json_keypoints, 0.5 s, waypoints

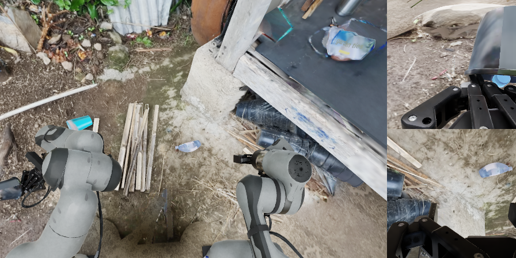R 344 -365 377, 45 1 -89, 1 100 2, 88. L 325 560 53, -71 66 -26, 68 73 -2, 3. Camera 5 11 1241, 47 -17 -87, -8 -98 15
{"right": {"points": [289.5, -367.0, 484.0, 343.0, -419.3, 375.9, 344.0, -311.7, 377.9]}, "left": {"points": [410.3, 481.1, 84.5, 333.1, 568.1, 52.9, 317.4, 551.5, 53.5]}}

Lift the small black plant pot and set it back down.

{"left": {"points": [410.6, 481.7, 82.3, 332.0, 567.3, 50.9, 318.4, 552.6, 51.4]}}
